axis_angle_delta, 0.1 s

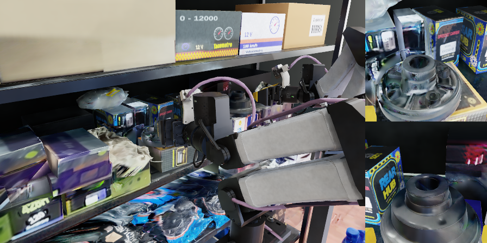R 303 -281 169, 98 17 -11, 17 -99 -1, 75. L 268 133 160, 93 -34 -13, -34 -94 -1, 76. Camera -245 586 420, 70 -63 -34, -67 -74 0

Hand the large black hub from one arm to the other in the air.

right position: 0.7 -0.5 0.1; rotation: -0.07 -0.17 -0.98 5.3; gripper: 7.4
left position: 0.0 0.0 0.0; gripper: 7.6
